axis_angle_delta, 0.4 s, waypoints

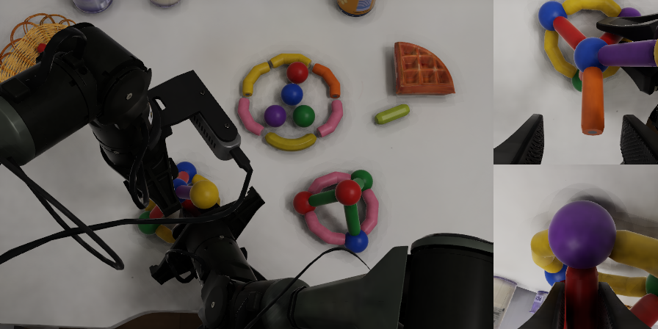R 220 83 49, 68 31 -67, -59 77 -25, 17. L 231 129 177, 1 1 -100, -84 -54 -1, 45. Camera -2 4 805, 36 1 -93, 2 -100 -1

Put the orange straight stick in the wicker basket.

right position: 0.1 -0.2 -0.1; rotation: -0.94 0.17 -0.28 0.2; gripper: 0.5
left position: -1.2 0.3 -2.2; rotation: 0.06 0.09 -0.99 3.9; gripper: 4.6
